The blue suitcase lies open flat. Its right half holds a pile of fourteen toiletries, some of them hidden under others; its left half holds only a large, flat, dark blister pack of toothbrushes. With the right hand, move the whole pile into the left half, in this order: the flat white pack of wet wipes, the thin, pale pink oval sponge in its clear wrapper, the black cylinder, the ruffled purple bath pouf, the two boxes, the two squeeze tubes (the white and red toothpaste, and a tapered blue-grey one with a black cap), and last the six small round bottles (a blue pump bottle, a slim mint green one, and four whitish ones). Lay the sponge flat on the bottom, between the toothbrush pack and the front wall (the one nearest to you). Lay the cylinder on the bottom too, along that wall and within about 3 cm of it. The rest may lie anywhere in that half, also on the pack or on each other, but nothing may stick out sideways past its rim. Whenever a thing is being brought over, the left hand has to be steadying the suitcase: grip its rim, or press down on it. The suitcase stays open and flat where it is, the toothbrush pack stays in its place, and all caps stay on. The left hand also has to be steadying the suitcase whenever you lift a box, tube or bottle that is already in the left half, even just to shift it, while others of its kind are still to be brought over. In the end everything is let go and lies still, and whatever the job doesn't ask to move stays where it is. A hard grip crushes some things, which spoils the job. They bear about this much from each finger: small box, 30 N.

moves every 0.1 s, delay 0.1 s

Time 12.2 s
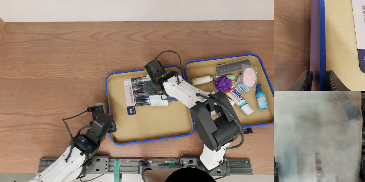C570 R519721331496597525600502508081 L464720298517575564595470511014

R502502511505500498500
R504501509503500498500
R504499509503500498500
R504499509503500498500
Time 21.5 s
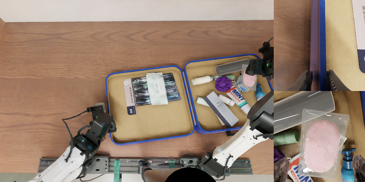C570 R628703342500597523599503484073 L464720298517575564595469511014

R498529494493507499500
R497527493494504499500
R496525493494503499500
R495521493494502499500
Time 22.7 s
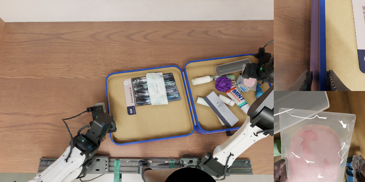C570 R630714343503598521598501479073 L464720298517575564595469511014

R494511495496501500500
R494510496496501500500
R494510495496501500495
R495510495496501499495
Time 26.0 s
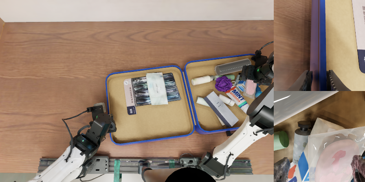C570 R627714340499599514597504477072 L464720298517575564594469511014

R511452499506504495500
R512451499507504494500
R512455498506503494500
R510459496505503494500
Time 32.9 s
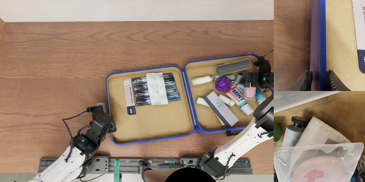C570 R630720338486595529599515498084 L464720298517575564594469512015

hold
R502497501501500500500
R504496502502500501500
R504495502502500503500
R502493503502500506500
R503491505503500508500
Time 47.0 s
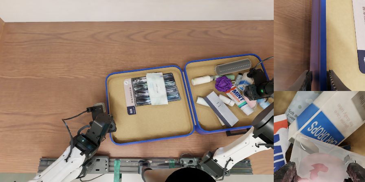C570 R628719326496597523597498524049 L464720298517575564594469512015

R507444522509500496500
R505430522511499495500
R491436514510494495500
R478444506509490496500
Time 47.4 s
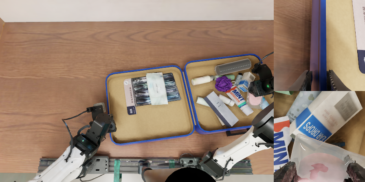C570 R629709327497598521597497524049 L464720298517575564594469512015

R466453498506486497500
R471465499506488498500
R467476494504486498500
R462482489503484498500
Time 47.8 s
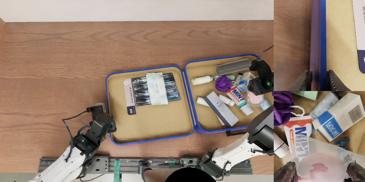C570 R621701325497598520593496535049 L464720298517575564594468512015

R460484488502483498500
R459482489504481496500
R458484489505479496500
R464486491505482496500
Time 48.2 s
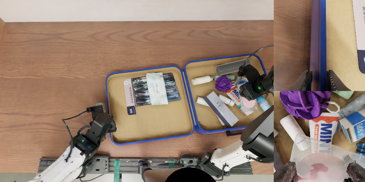C570 R609701318495599514585497552049 L464720298517575564594468512015

R464487492505481496500
R462488491505480496500
R465489493505482497500
R464488493506482498500
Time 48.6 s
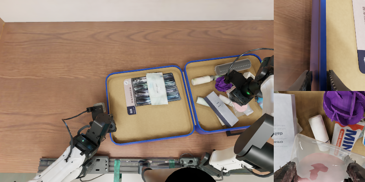C570 R598700314497599511573495568049 L464720298517575564594468512015

R461490490505481498500
R465491491505483499500
R463491490505482499500
R461492488504481499500
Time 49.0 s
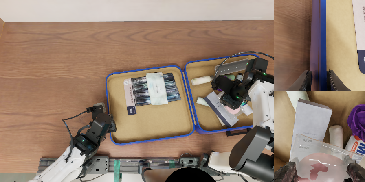C570 R588700311498599510560493580049 L464720298517575564594468512015

R463493489503483499500
R463493489503483500500
R461494487503482500500
R464494488503484501500
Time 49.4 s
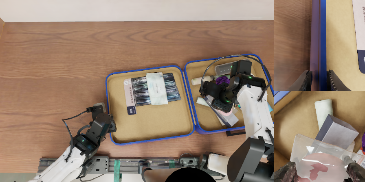C570 R576700307499600507542494591049 L464720298517575564594468512015

R463494487503483501500
R460495485502482501500
R464496487503484502500
R464496486502484502500
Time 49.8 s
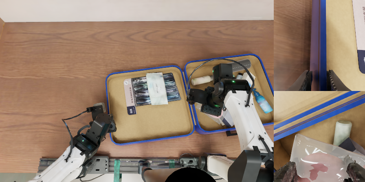C570 R565700302500600505523495597049 L464720298517575564594468512015

R461496484501483502500
R464496485501485503500
R463497485502486504500
R461497483501485504500
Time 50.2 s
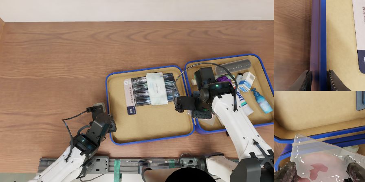C570 R555700298502600503504497600049 L464720298517575564594468512015

R464497484500487504500
R464500483500487504500
R462503481499486504500
R466504481498487504500
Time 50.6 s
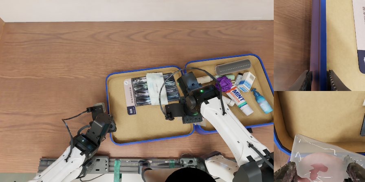C570 R543701293503600502484499599049 L464720298517575564594468512015

R471514480496489503500
R473524478494489502500
R475526479494490502500
R482528484496494504500
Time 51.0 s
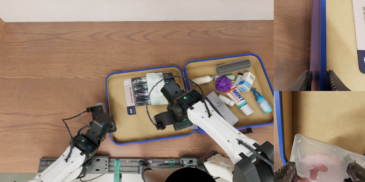C570 R536707288506600497469505595049 L464720298517575564594468512015

R488528490498499505500
R492524491497501505500
R492520493498501505500
R490516496499501506500
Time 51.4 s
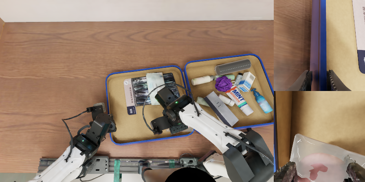C570 R535716287506600497467505594049 L464720298517575564594468512015

R490514496499501506500
R491509494499501506500
R491507494499501506500
R490507496499500506500
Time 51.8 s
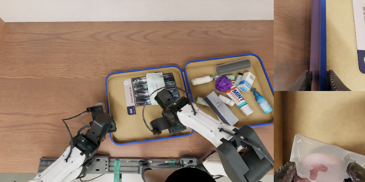C570 R534720287506600497467504594049 L464720298517575564594468512015

R490508496499500506500
R491506495499500506500
R490505495499500507500
R489505497500500507500
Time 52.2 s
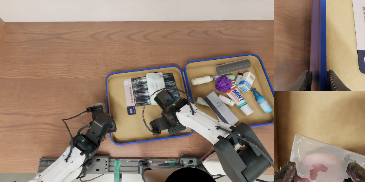C570 R534723288505600498467503594048 L464720298517575564594468512015

R489505496499500507500
R490503495499500506500
R491501494499500506500
R491500494498500506500
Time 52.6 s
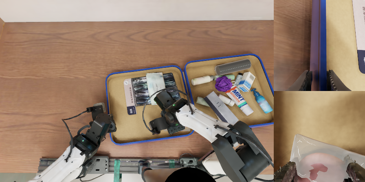C570 R533724289504600499467502594048 L464720298517575564594468512015

R491499494498501506500
R491499495499501506500
R491499495499501506500
R493498496499500504500
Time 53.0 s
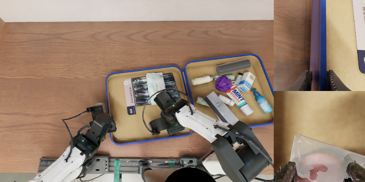C570 R533725288503600498467502594048 L464720298517575564594468512015

R495497498499500504500
R496497500
R498497501
hold
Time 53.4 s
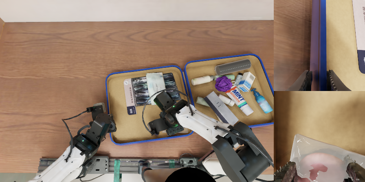C570 R531724287499600497467502594048 L464720298517575564594468512015

R501499502
R501500501
R501500501
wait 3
R501500501501500499516
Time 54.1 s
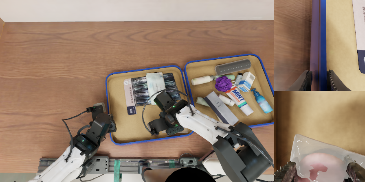C570 R531724287498600497467502594048 L464720298517575564594468512015

R501500501501500499516
R501500501501500499509
hold
R502500501
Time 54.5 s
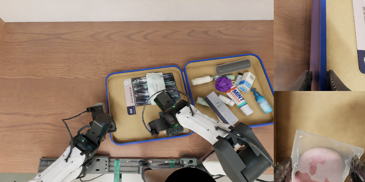C570 R531724287499600497467502594064 L464720298517575564594468512015

hold
R498493504502500501500
R495486507503500502500
R493474509504500503500
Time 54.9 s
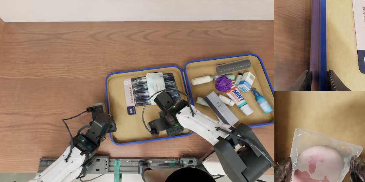C570 R531723288498600499467500594064 L464720298517575564594468512015

R490463513505500504500
R486446520507501506500
R486435522508502506500
R500445516505509503500
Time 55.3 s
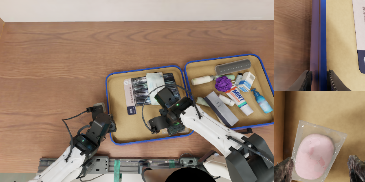C570 R529709289496600502467497594064 L464720298517575564594468512015

R515460509500517499500
R524477508498523497500
R522483513501525498500
R512487513503518499500
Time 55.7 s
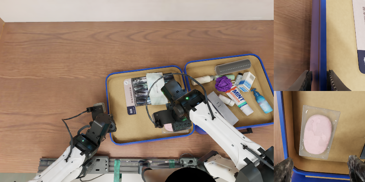C570 R537701290500600500485500599064 L464720298517575564594468512015

R510487514504517500500
R510489515503517500500
R512489515503517500500
R507490512503512501500
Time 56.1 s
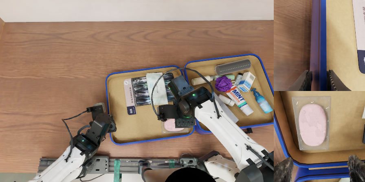C570 R541699293501600501502499600064 L464720298517575564594468512015

R506491511503511501500
R505491511503510501500
R506491511503510500500
R506491511503510500500
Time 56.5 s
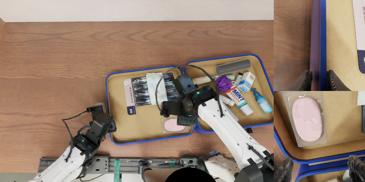C570 R543699294501600502512498599064 L464720298517575564594468512015

R506491512504510500500
R506491512504510501500
R504491510503507501500
R501491509503505501500
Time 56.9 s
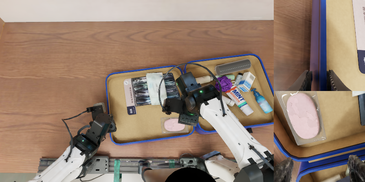C570 R546699295502600503520497598064 L464720298517575564594468512015

R499492508502503501500
R498492508502502501500
R498492507502502501500
R498492508502502501500
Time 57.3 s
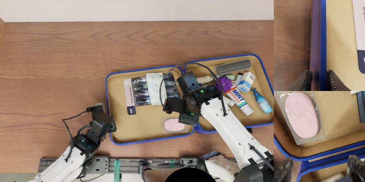C570 R546698296502600503522496598064 L464720298517575564594468512015

R499494506
R500497503
hold
hold
